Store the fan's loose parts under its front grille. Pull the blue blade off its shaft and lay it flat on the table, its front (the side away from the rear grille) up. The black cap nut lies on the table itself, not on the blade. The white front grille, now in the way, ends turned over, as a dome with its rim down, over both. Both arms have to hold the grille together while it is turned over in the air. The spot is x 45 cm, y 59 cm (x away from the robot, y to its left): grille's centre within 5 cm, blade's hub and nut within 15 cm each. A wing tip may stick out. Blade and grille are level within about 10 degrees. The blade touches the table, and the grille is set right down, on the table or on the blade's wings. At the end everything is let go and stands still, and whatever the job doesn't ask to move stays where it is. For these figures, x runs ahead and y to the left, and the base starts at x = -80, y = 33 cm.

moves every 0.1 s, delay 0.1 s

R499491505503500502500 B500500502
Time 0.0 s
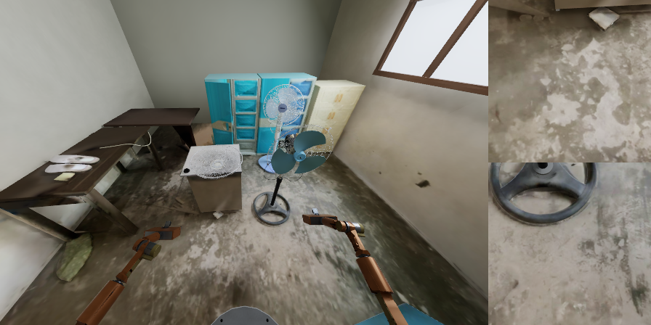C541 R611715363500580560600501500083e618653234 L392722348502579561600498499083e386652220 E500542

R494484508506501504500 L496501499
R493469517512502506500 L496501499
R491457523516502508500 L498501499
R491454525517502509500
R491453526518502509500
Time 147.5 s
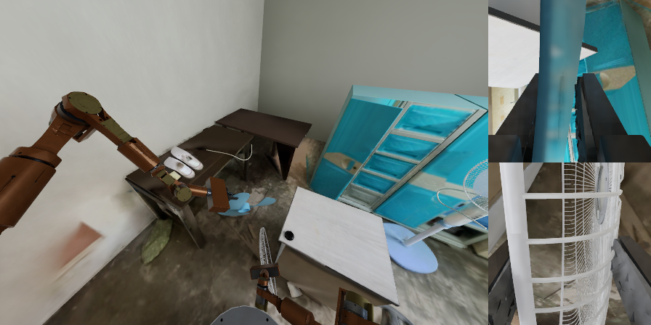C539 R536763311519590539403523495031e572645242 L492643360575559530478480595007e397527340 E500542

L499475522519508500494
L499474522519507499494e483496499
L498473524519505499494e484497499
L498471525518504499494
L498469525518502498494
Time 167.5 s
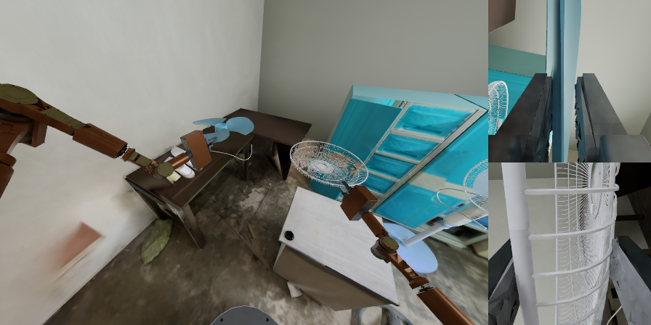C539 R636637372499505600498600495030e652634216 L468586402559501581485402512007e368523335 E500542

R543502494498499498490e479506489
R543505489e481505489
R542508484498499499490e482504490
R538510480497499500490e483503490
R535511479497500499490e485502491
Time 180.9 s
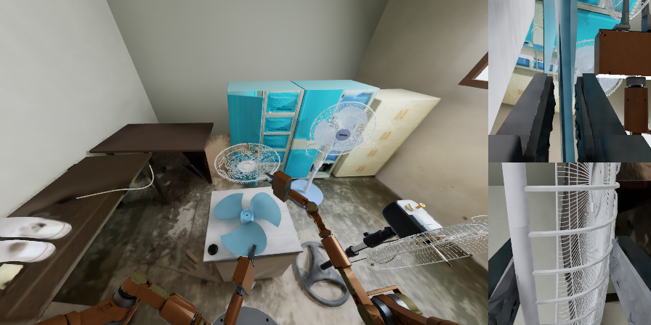C541 R532648394441514579510599490030e598651255 L515681310539500592482402507007e414645265 E500542

L515519514
L512515511
L508509507
L504504503
hold
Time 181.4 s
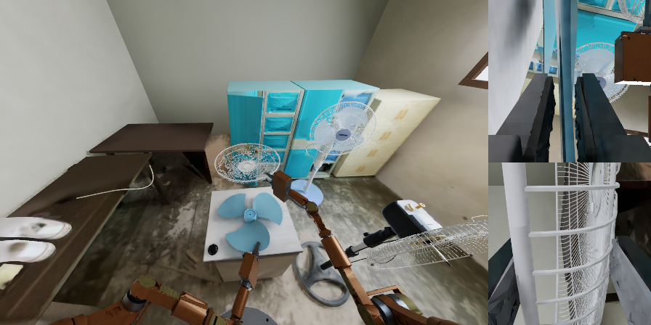C541 R532648394441514579510599490030e598651255 L519688315538500592482402508007e421644264 E500542

hold
hold
L500501500
L500503500
L500503500
L500503500
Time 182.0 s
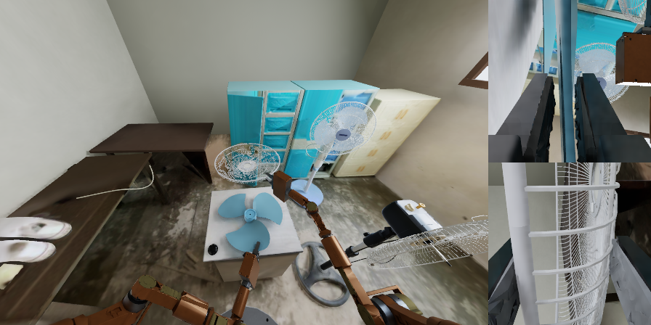C541 R532648394441514579510599490030e598651255 L519689315538501592482402508007e422644263 E500542

L500503500
L500502500
L500502500
L500503499
L500503499
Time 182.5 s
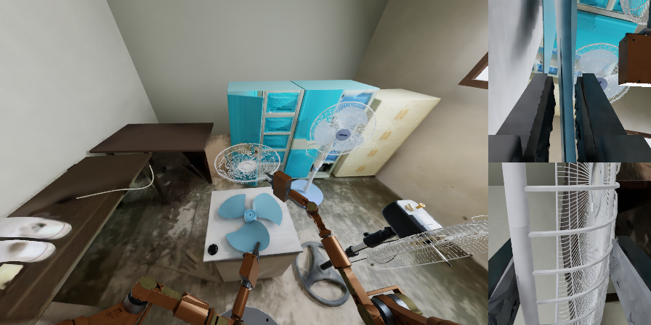C541 R532648394441514579510599490030e598651255 L519690315538501592482402508007e422644263 E500542

L500503500
L500503500
L500503500
L500503500
L500503499
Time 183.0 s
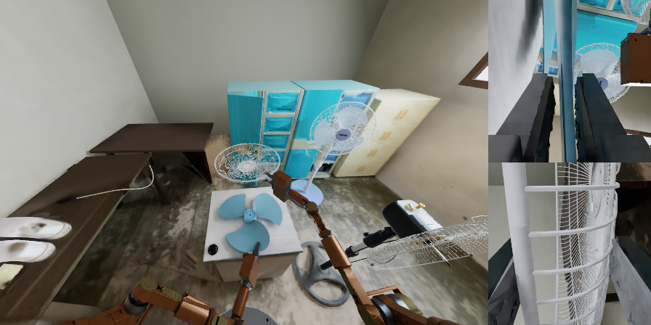C541 R532648394441514579510599490030e598651255 L520691316538500592483402507007e423644262 E500542

L501504499
L500504500
L500503500
L500503500
L500504499
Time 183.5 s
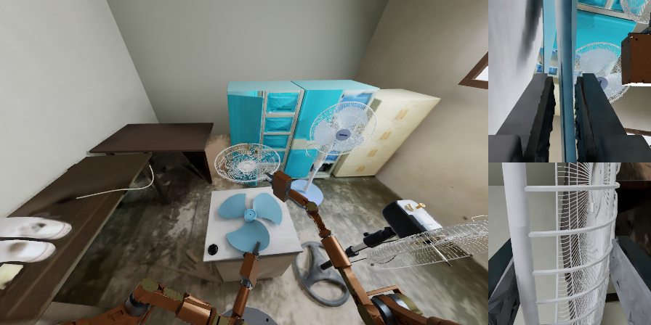C541 R532648394441514579510599490030e598651255 L520692316538499592483402506007e424644262 E500542

L500504499
L500504499
L500500500500500500494
L500500500
hold
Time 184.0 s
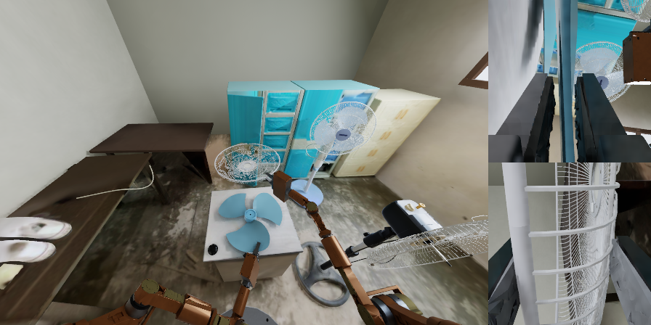C541 R532648394441514579510599490030e598651255 L520693316538499592484401505007e425644261 E500542

hold
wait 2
L500502500500500499518
L500502500500500500518
L500502500500500501509
L500502500
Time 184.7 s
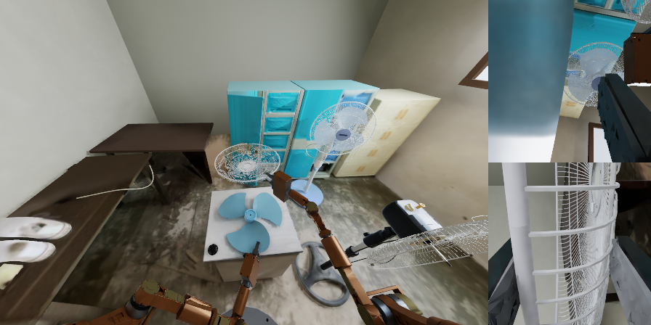C541 R532648394441514579510599490030e598651255 L520693316538499592483402505024e425644261 E500542

L502501495500503500500
L503501490500507500500
L504501482500512500500
L505500476500516500500
L505500474501517501500
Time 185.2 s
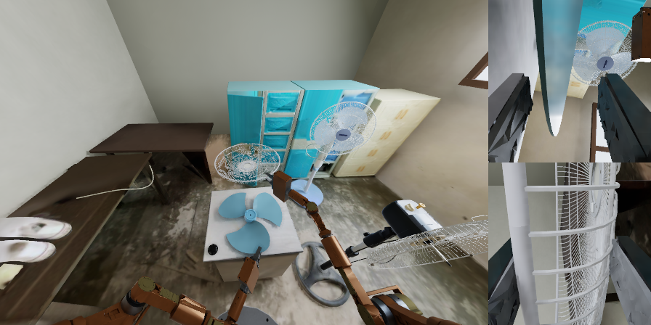C541 R532648394441514579510599490030e598651255 L522695307553500584484402510024e418645265 E500542

L505500475501517501500
L500492479500515502500
L494484484500513504500
L484470492500509508500
L474458499500505512500
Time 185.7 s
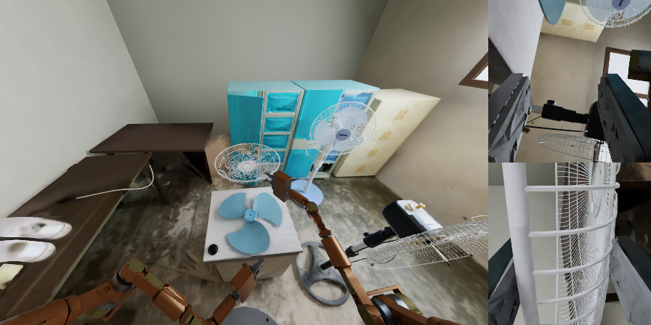C541 R532648394441514579510599490030e598651255 L521687296574505567494401513024e401642277 E500542

L468466504499502515540
L466479505498500518540e460487517
L465491505497498520539e468490510
L463499504497497521519
L463502504497496522500
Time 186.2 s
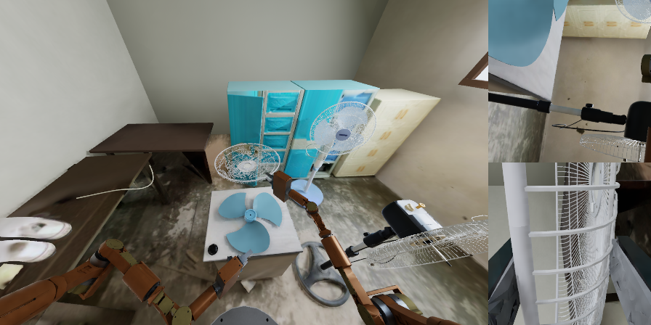C541 R532648394441514579510599490030e598651255 L504677297569530566525405517082e383636288 E500542

L464501505496496521500
L466501505495497521500
L467501505495497521500e493497502
L470501506493497519500e492501496
L471503506490496518500
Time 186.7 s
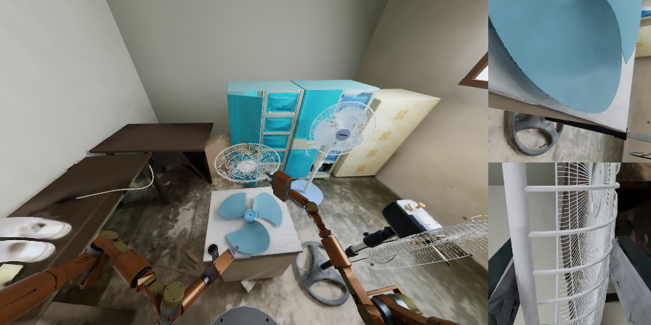C541 R532648394441514579510599490030e598651255 L484678301543562565562427528084e380635283 E500542

L474504508488496518500
L475507505486495517500e510557353
L471511503482493517500e544541370
L473512503480493516500e561520422
L480508505482494514500
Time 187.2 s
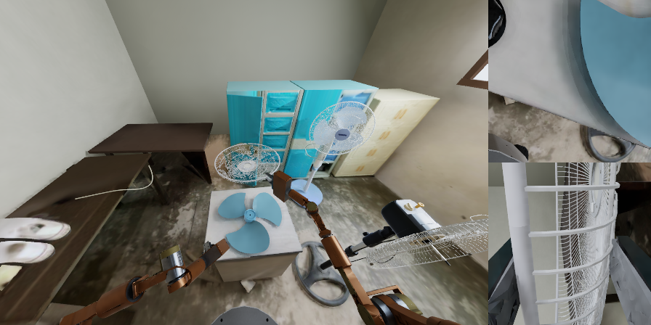C541 R532648394440514579510599490030e598651255 L469681305514587547578461549084e388650246 E500542

L482504508484494514500
L483503510485495514500e545498515
L483503510486496514500e540496519
L488501507490497510500
L493500505494498506500
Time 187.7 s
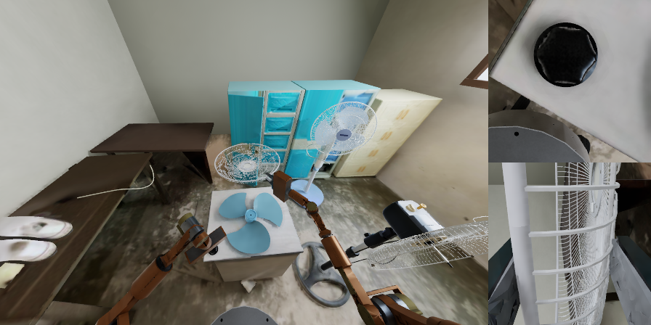C541 R533648394441514579510599490030e598651255 L460683309487597522579496562084e410651246 E500542

L497500503497499503500e514498499
Le510499493
hold
hold
hold
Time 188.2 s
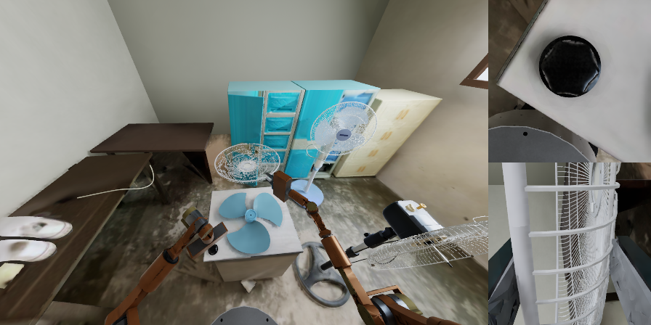C541 R533648394441514579510599490030e598651255 L460682311485597520578499562084e414650248 E500542

L501509498500501501490
L502518497500501501490
L502528497
L502535498e501502479
L499531500e502501481
L497525502
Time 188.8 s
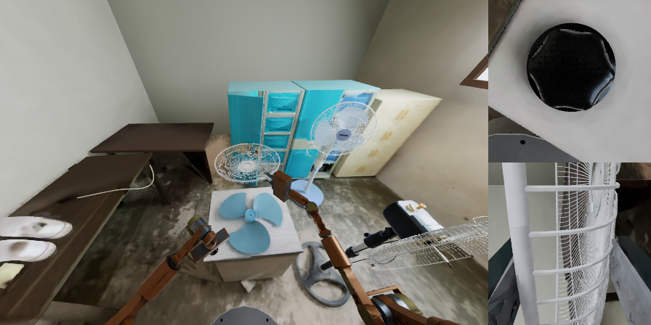C541 R533648394441514579510599490030e598651255 L460695310484597520579500562074e414650243 E500542

L497516503
L498510502
L499505501500501500460
L499501500500501500460e503500496
L500500500500500500460e504500496
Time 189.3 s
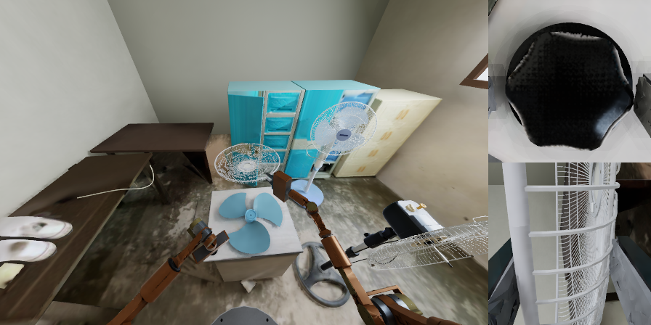C541 R533648394441514579510599490030e598651255 L459702311484597520579500561046e413651240 E500542

L501500499500500500460
L500500500500500500460
L500500500500500500460
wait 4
L502492503
L505483505
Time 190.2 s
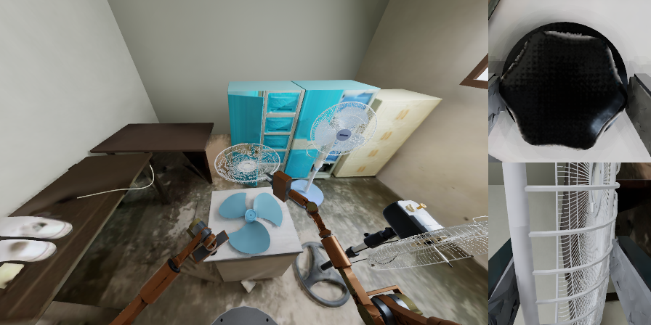C541 R533648394441514579510599490030e598651255 L459701310484597519579501562046e415650242 E500542

L511473512
L516465520500502500490
L527474532500505500490
L535485540500507500490
L539490545501509500490
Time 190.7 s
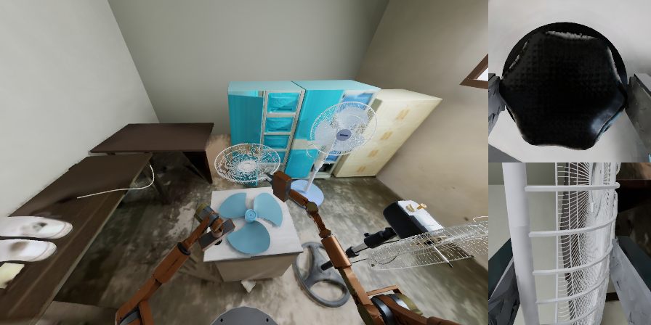C541 R533648394441514579510599490030e599651255 L470689323484597520583502556046e423647255 E500542

L540494547501509500490
L527506534500506499490
L513518522500504499490
L504523509
L500521503
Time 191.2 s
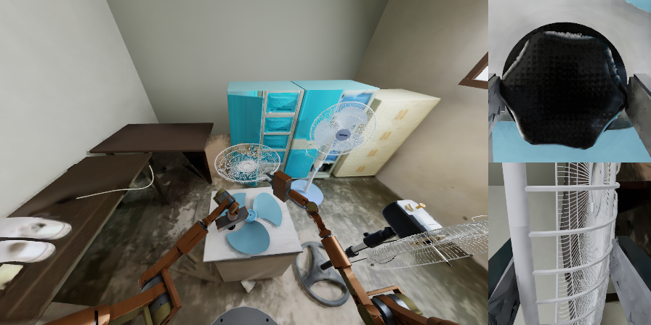C541 R533648394441514579510599490030e598651255 L482694339487597522588501547045e430641269 E500542

L499519501
L500517500
L500512499
L500508499
L500504500
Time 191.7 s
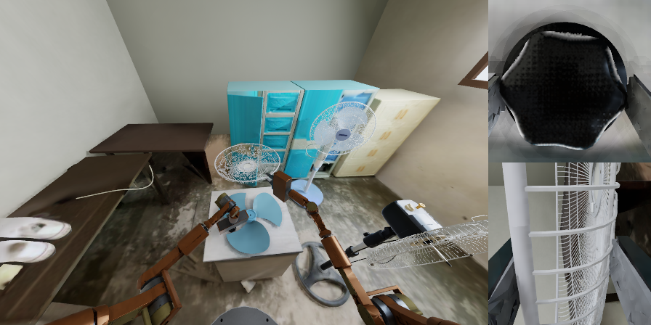C541 R533648394441514579510599490030e598651255 L482701340488597522589500547045e430641268 E500542

hold
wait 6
R500498501501499500490e496500500
R500492504502500500490e477497499
R501489506e455494497
R500494504e443489495
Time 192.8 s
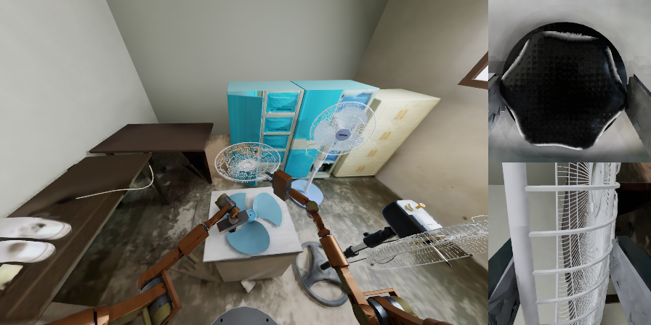C541 R533646395441513580511599491030e592650255 L482701340488597522588500547045e430641268 E500542

R499503498e443486493
R497509493498500501490e452485492
R495508493e470490494
R497503497e488496498
hold
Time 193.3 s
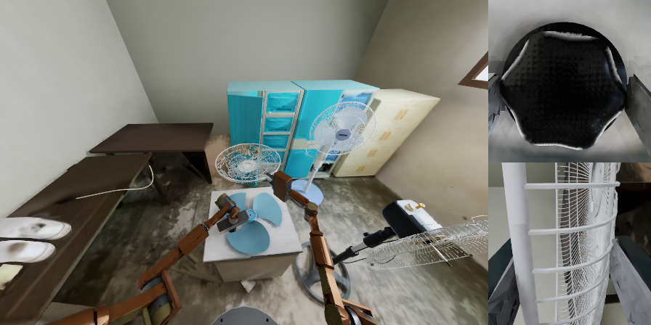C541 R533649394441514580510599490030e569644252 L482701340488597522588500547045e430641268 E500542

hold
hold
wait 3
L500500500500500500515
L500500500500500500515
L500500500500500500511
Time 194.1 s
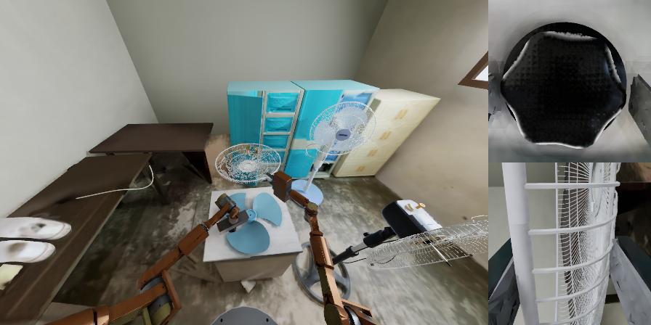C541 R533649394441514580510599490030e569644252 L482701340488597522588500547060e430641268 E500542

hold
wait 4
L502492499
L504483499
Re518507499 L503466498500500499500
Re524509499 L502452496
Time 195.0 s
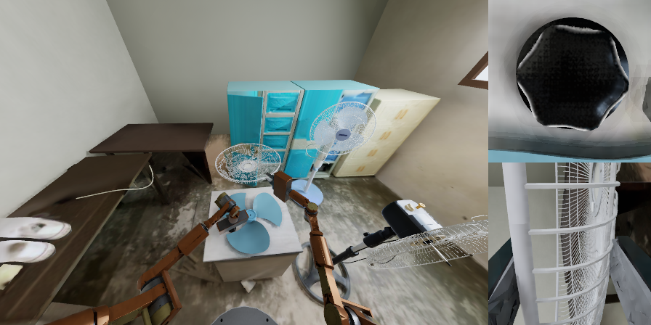C541 R532648394441513580509599490030e571645252 L482694338488597521588501548060e429642268 E500542

R500501499 L487456500506500502500
R499500498499499500490 L471465504512501505500
R495500495500497500490e523507501 L457480505517502509500
R493500494500496500490e530509501 L449491506522503512500e457518475
R492501491500494500490 L446496503522505512500e447518473
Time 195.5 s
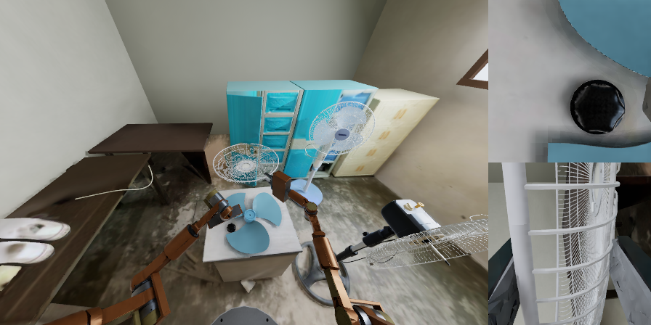C541 R530648391437514577510599490030e580648252 L466677341478586546590499545060e417645265 E500542

R490501489500493501490 L448497500521506511500
R486500486500491501490e521504503 L447496501521505512500
R484500485501490501490e525505505 L447495502521505512500
R483500483501489500490 L446495502520506512500e431496491
R484500482500489501490 L446494502520506512500e430491494
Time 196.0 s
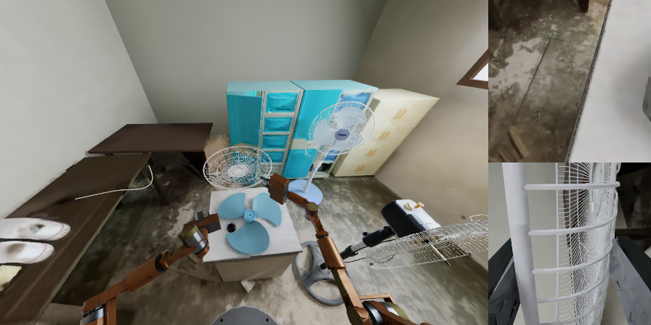C541 R523648385426512566510599492030e589650253 L441675342469558576593502536060e389649254 E500542

R483500482500488501490 L446494502520508512500
R483499482500488501490e515501509 L448494499520509512500
R485499482501488501490e515501509 L450494498519509513500
R486499482501488501490 L451494499519510513500
R486499483500489501490 L453493499519511512500
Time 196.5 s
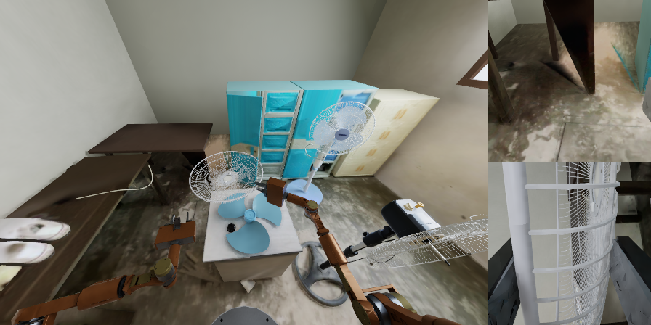C541 R514648373412511546510599495030e596650258 L411670343476513596597513522060e353639249 E500542

R487499483500489501490 L456492498518512513500
R488499482500488501490 L460492498517513513500
R489499483500488501490 L464492498517513512500
R491499483500488501490 L471491497517514512500
R492499483500488501490 L477490497516515512500
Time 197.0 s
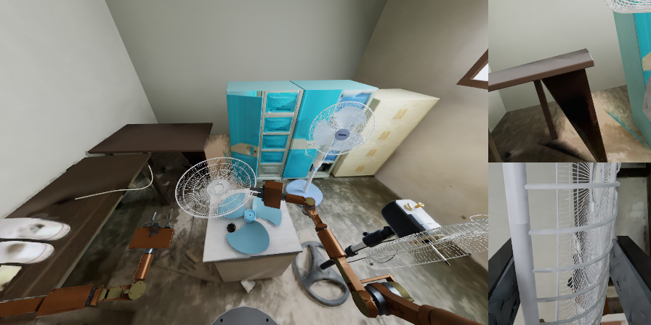C541 R507648363404509525509600497030e598649264 L391665342502477597595530505060e332626249 E500542

R493499483500489501490 L482490497515515512500
R495499483500489501490 L486490497515516512500
R496499483500488501490 L491489497516517511500
R497499483500488501490 L493489497516516511500
R498499483500488501490 L496490497515516511500
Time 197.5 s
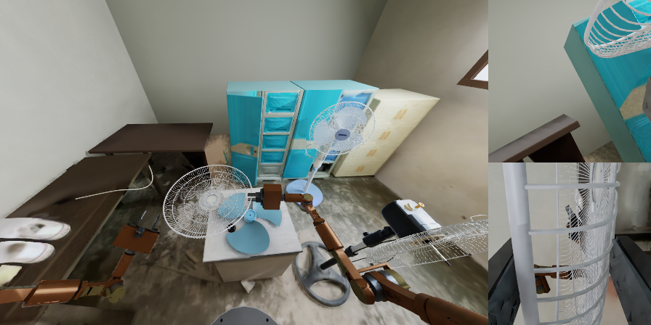C541 R505648353400508502508600499030e600648269 L384660339537455581586550489060e326619254 E500542

R500499483500488501490 L499490497514517511500
R500500500500500500490 L500500500500500500500 B500500500
R500500500500500500490 L500500500500500500500
R503497506 L501499495503506503500
R500498505 L497498500
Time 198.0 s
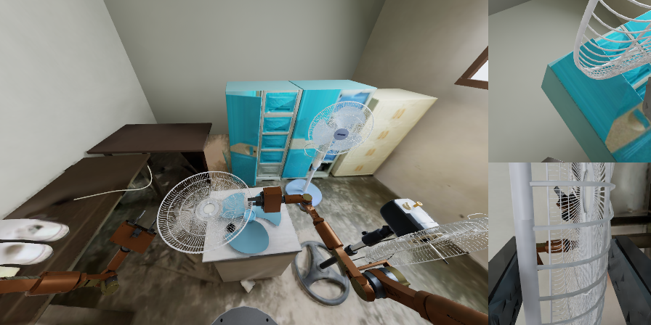C541 R505651351400509498510600499029e600647271 L383658338551451570579559484060e325618258 E500542

Re500500502
hold
hold
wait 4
L500498500501502504500
L500495501501505508500
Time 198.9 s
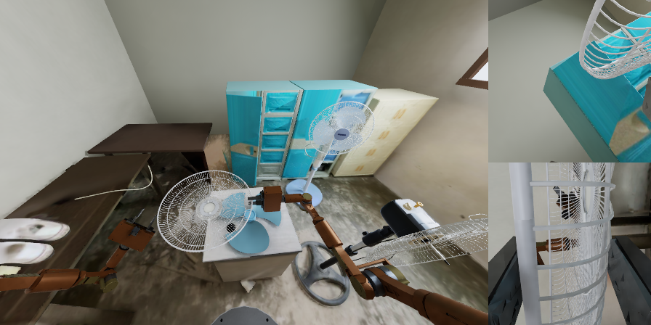C541 R505651351400509498509600498029e600647272 L384658338554452569578560482060e323614260 E500542

L499491502501510515500
L498487502502513520500
L497487502504514520500
L498488502505515519500
L499489502507515517500
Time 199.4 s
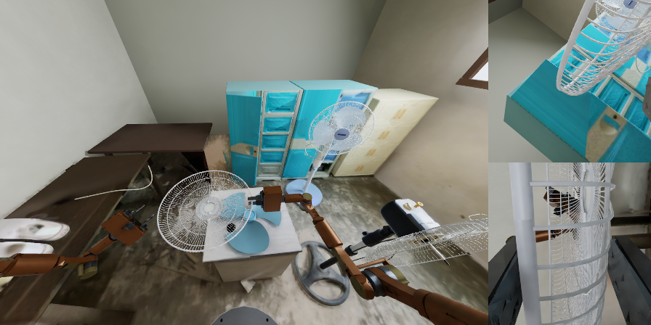C541 R505651351400509498509600498029e600647272 L384652339581472551547583470060e314599267 E500542

L499490501509516515500
L500492500512517513500
L501494500514518511500
L501495500515519510500
L502495500515519509500
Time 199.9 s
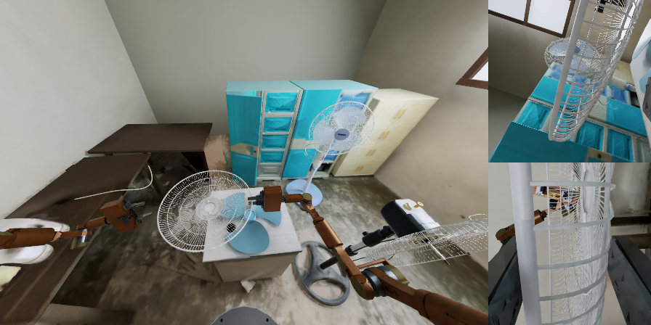C541 R505651351400509498509600498029e600647272 L384649339598487515516597480060e314591277 E500542

L502495500515519508500
L502495500515518508500
L501496501510513506500
L500497501506508504500
L501499500503504502500
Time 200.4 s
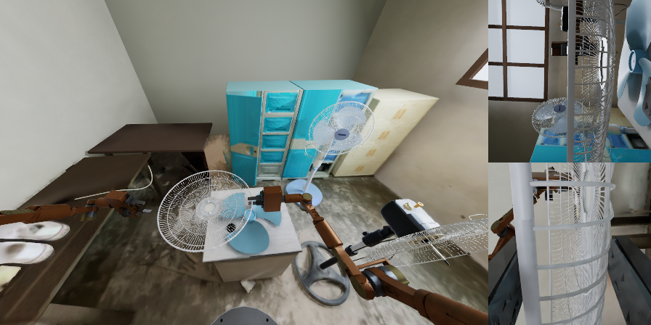C541 R505651351400509498509600498029e600647272 L385647339599498486501600498060e319590287 E500542

hold
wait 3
B499505501
B499509501
B498514501
B498517501
